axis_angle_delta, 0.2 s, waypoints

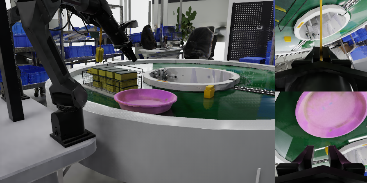R 284 -265 224, 55 -16 -82, 33 94 4, 27. L 458 214 353, 76 -33 -57, 57 75 33, 5. Camera -315 -960 327, 65 72 -25, 74 -67 0

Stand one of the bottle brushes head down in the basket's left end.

right position: 0.0 0.0 -0.1; rotation: -0.82 0.49 0.31 0.1; gripper: 2.7
left position: 2.3 4.1 1.4; rotation: -0.95 0.20 0.23 18.2; gripper: 0.0
